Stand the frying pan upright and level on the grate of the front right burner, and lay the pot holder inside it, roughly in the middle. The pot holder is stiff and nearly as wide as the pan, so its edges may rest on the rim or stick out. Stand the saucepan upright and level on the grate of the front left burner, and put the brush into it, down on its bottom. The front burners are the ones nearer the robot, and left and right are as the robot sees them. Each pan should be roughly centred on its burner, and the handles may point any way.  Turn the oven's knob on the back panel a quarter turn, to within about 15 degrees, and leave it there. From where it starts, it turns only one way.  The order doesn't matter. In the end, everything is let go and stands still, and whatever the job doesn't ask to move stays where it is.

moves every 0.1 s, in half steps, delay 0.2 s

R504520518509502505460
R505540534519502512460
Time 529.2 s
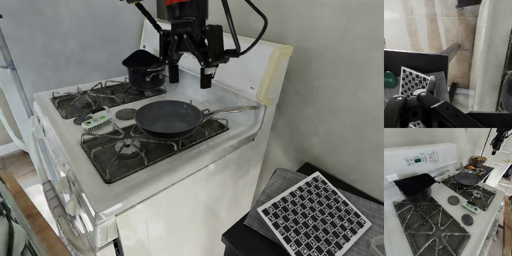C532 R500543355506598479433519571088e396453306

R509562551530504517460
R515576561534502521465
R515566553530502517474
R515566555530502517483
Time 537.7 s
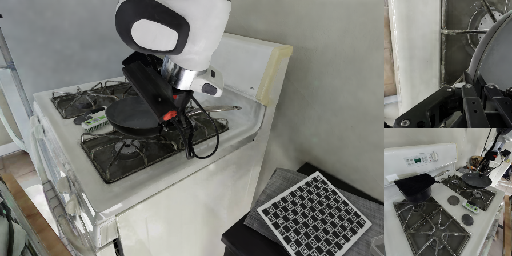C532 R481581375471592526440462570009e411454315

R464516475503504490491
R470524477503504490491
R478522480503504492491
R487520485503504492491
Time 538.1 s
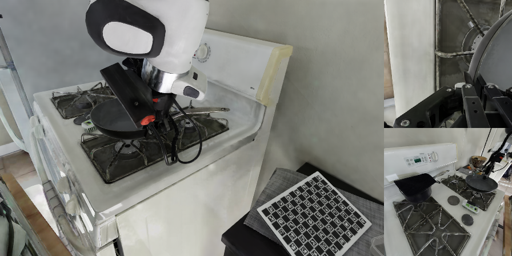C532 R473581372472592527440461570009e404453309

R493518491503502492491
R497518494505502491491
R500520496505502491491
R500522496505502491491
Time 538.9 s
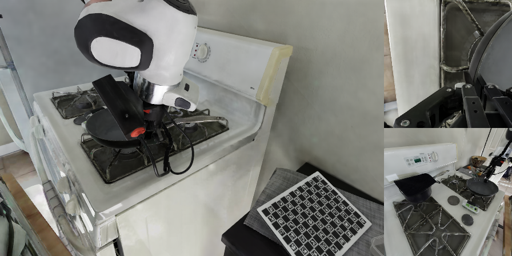C532 R471586369473593526440463571009e404453309

R503510506507500493491
R503508506507500493491
R503508506507500493531
R500506504506500495531
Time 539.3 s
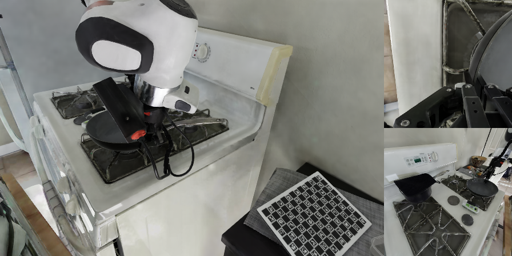C532 R471587369473593525440463571009e405453309

R498504502504500498531
R496506498502500498521
R493506495500500498513
R491506495
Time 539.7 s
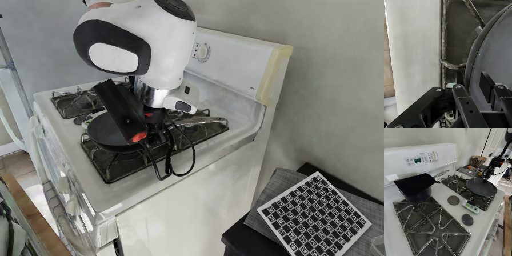C532 R472587370475592529440462570032e404453309

R493504495
R496502498
hold
hold
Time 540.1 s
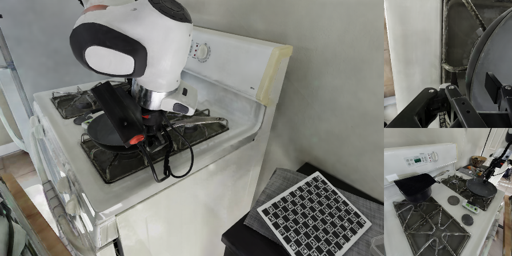C532 R471588370476593529439462570040e404453309

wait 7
R509474489
R517448482
R516420499504504504506
R512398519511510507506
R498412548515514511505
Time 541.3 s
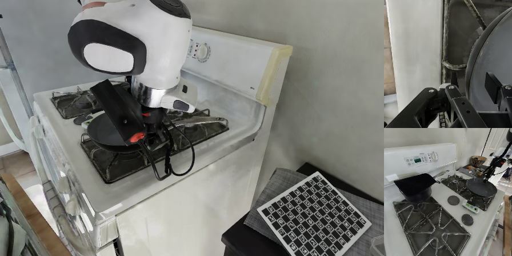C532 R472586369477593529438463569041e402453307

R486436570519516512500
R476458587524518516500
R476476572517512515500
R479482574517514515500
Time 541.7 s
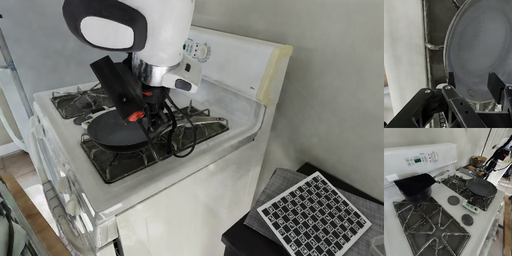C532 R473575376478590538443456570047e398454303

R483482582519516514500
R486482590523518512500
R486488596523520512500
R487492598525520512500
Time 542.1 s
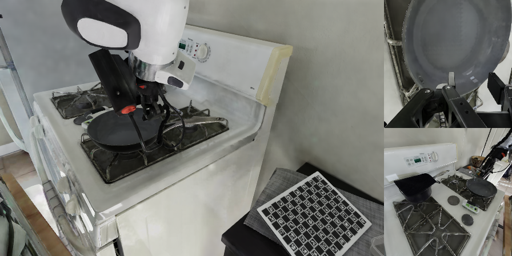C532 R469571387475584549451446568047e398454302

R487498598525518512500
R487502598525516510500
R489504599525516510500
R491504601525516508500
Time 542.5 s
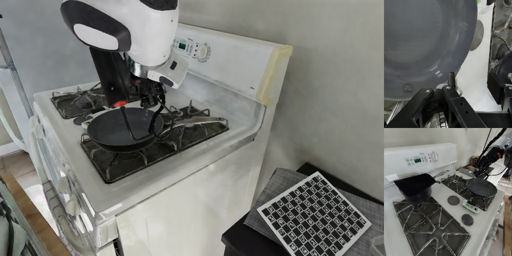C532 R465568401476575562461434564047e400453304

R499504576519512506500
R501504580516512505500
R502502590518512504500
R499502604521514506500
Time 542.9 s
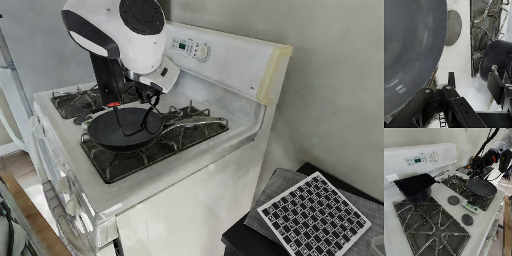C532 R462568413478566572470425559047e404453308

R501506584514510503500
R502510586514510503500
R502508594516510503500
R499506606518512504500
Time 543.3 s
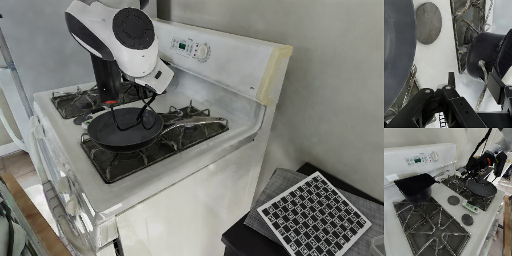C532 R459567424481558579477419553047e406453314

R502508588514508503500
R502510590514508503500
R504508590514510503500
R502506592516510503500
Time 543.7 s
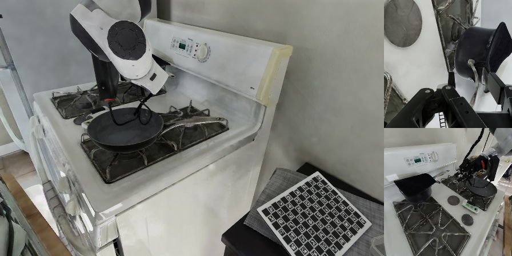C532 R457567435484551584482414548047e409454321

R500506586516508503500
R504506570512504501500
R506506562512504501500
R507502556512504501500
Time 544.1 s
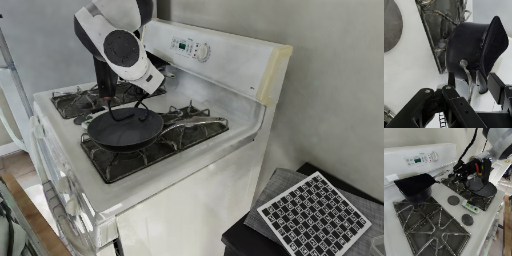C532 R455568445488546588486412544047e410455327

R507500554512504501500
R504500550512502501500
R504500548512502501500
R506500546512502501500
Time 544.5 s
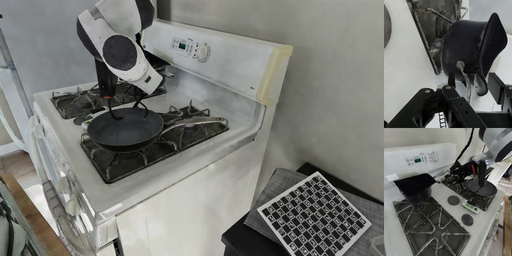C532 R455569450489544589488410542047e411456331

R506500544512502501500
R506500542510502501500
R507500537510502499500
R507498532508500499500
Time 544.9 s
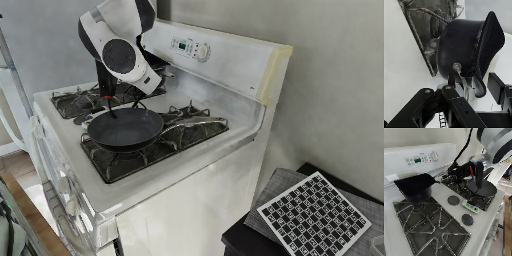C532 R454569453490541591490409540047e412456333

R506498528508500499500
R508498525508500499500
R508498523508500499500
R508498523508500497500
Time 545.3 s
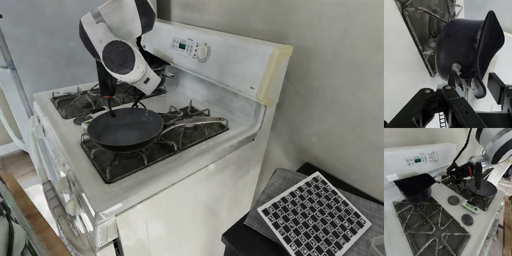C532 R454569454491540591490409540047e412457335

R508500519
R507502513
R505502508
R504500502
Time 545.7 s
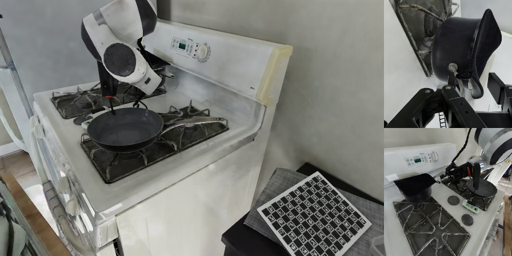C532 R454569456491538592489408537047e413457336

hold
R502496498
R500496496
R500496496
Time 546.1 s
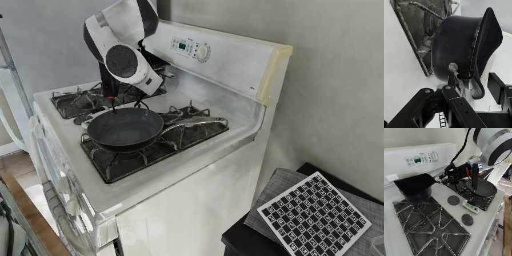C532 R455569457491538592489408537047e413458338

R500496496
R498496496
R498496496
R496496498
R496496498
R496496498
R496496498
R496496496
R498498496
R498500496
R498502496
R498502496
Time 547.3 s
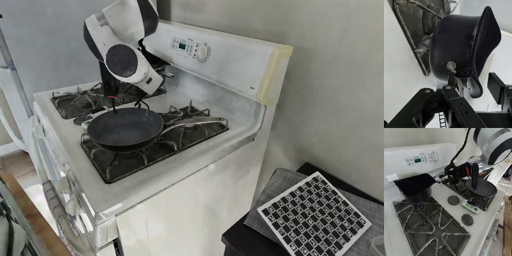C532 R455568458491537592489407536047e413457337

R498502496
hold
hold
hold
hold
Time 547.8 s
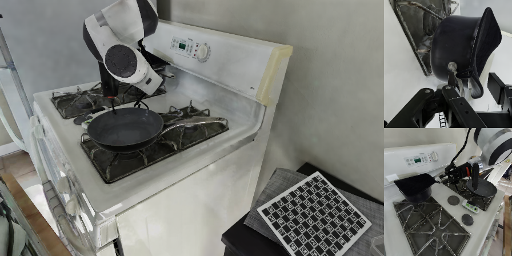C532 R455569457491537592489407536047e413457337

hold
R500504520
R499508538
R499510556
R502516572
R503524580
R505532582
R508534564494500501500
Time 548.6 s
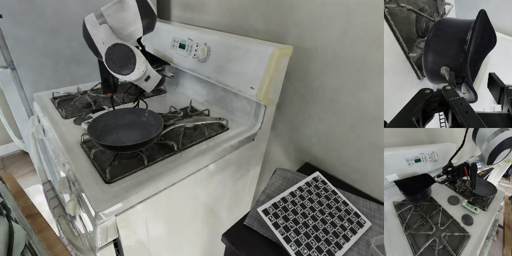C532 R453567462491535593489407534047e413458339

R512532545492502501500
R515528531492502501500
R514522523494504501500
R512518519494502501460
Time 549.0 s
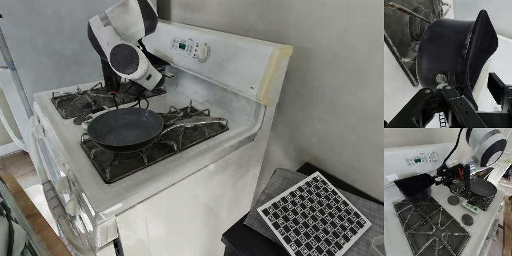C532 R452569468490535593489407534047e414460344

R510518517494502501460
R507516515494502501460
R505514512496502502466
R505508508498502502476
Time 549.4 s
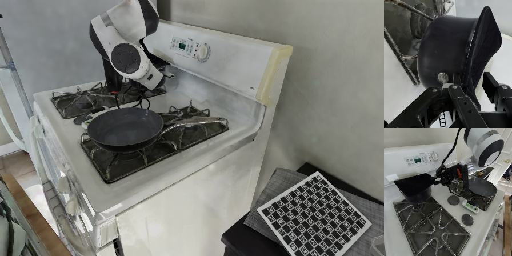C532 R453570470490537593488407535030e414461346

R504504502500500502483
R504506496498502500485
R503506494498500500486
R503506492498500500486
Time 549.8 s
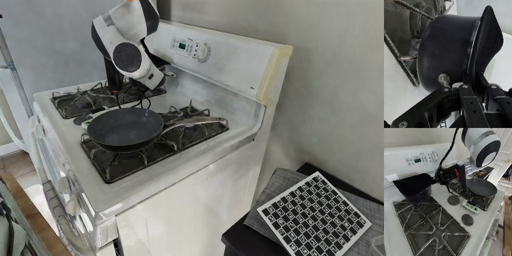C532 R454570472490537592489407536014e415462347

R501506494
R501506494
R501506494
R501506494
R501478490502500498490
R501450488506500497490
R500406482512500495490
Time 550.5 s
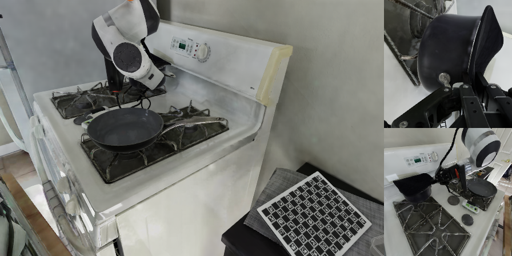C532 R454570472491537592489407536014e415462347

R498364478517500492490
R492350475519498492490
R485352471517496492490
R479394472514496495492
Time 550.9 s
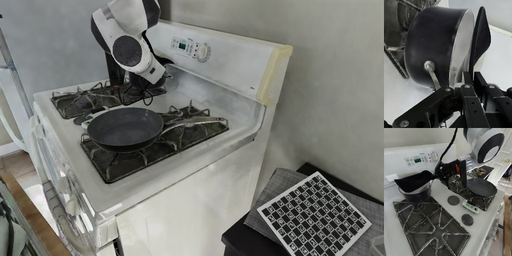C532 R457562472493534594488406533010e414460343

R476430476510494497493
R474456484508494497493
R475470488506492497493
R475470492506492497493
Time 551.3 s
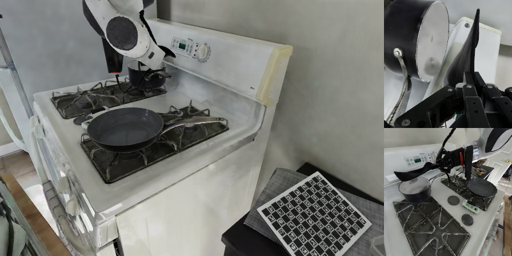C532 R458550470495530595486405529007e411457335

R477468494506492497494
R480468496508494499494
R484472495506496499494
R488482497506496501494
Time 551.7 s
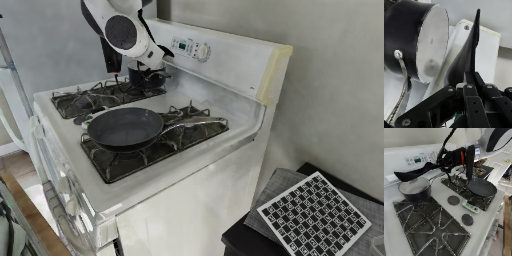C532 R456549469494530595485405529006e410456334

R492492499
hold
R502504502
R506504503
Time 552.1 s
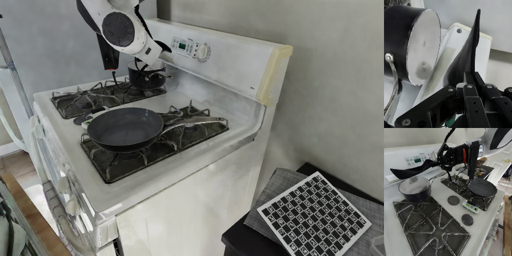C532 R454545468492528596484405526006e409455331

R506504503
R506504503
R506504503
R504504504
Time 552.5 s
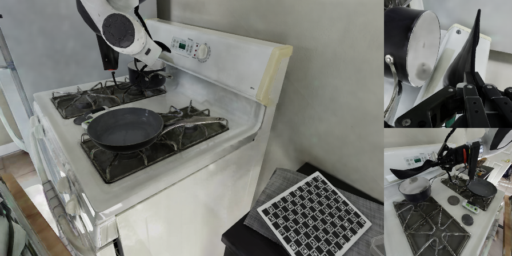C532 R454545468492527596485405526006e409455331

R502504504
R502504504
R500504504
R502502504
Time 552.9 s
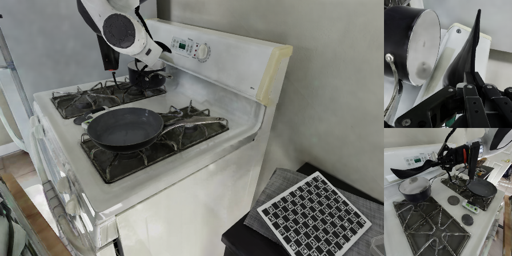C532 R454545468492527596485405526006e410455331

R502500504
R502498504
R502498504
R502498504
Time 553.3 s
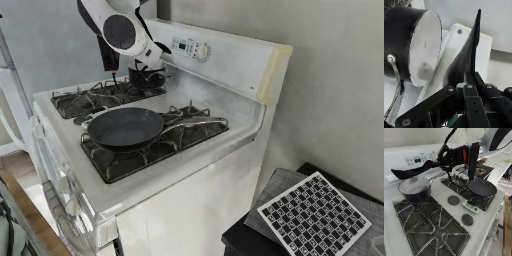C532 R454546468492527596485405526006e410455331

R502498504
hold
hold
hold
hold
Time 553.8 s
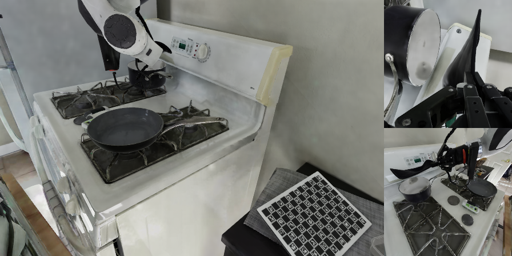C532 R454546468492527596485405526006e410455332

hold
R503504472500498498495
R507506443500494498495
R508508415502492498495
R507504393504490500495
R501498379506490499495
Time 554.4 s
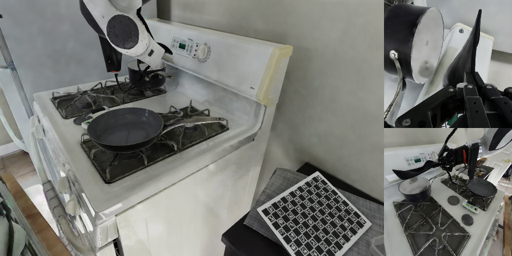C532 R456547466491528595483405526006e410455331

R491490402506492499495
R487488403508492499494
R485488401508492499494
R490492392508490497494
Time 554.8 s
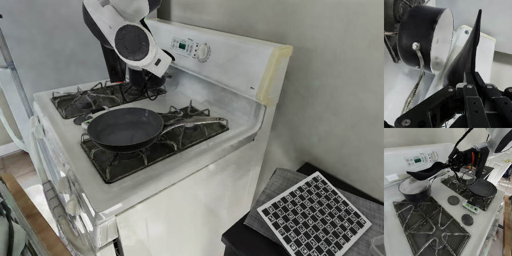C532 R459550453487528595481405525006e410454325

R492492408508492497494
R492492406508492497494
R491492404508490497494
R493496394510490495494
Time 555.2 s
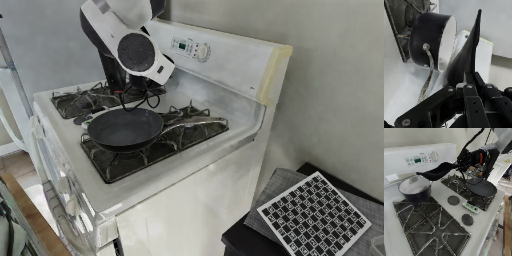C532 R460551441482527595480405523006e409453319

R492492412510492497494
R494492412510492495494
R492494410509490493494
R495498400511488491494
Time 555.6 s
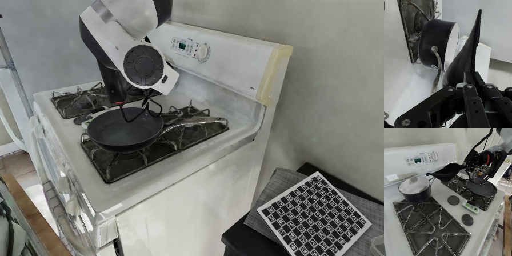C532 R462553429478526594479405521007e409453314

R495494418511492493494
R497496416511492493494
R495498416511490491494
R496502406513488491494
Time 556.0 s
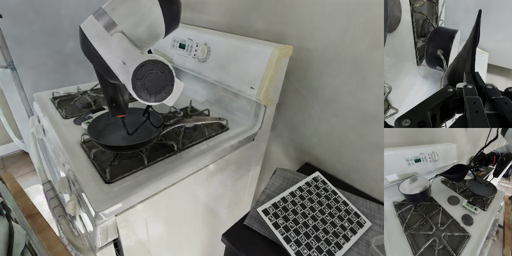C532 R463554417473525593477405519007e409453311

R497498424511492491494
R499504424511492493494
R499510422511488491494
R502516413511486491494
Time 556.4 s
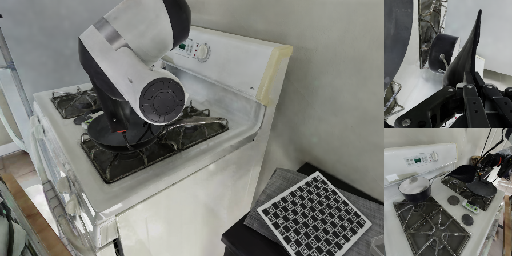C532 R463556404468523592474405515007e410453309

R506514431511490493494
R512514431511492493494
R514516428509490491494
R517520418509488489494
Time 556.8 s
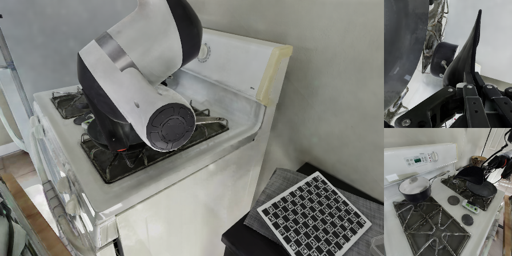C532 R463558392463521590473404511007e412454309

R516514436509490491494
R518522436509490491494
R515530440509488491494
R513530447509488491494
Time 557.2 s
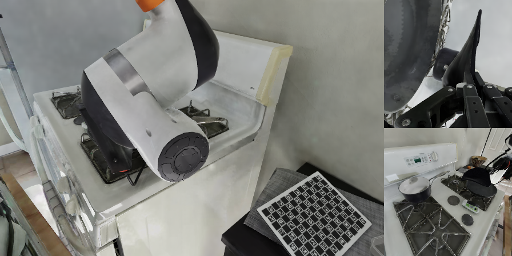C532 R464561381459521589471405509007e417455311

R514536459509492493494
R514538473509496493494
R510538481507498493494
R509526489507498493494
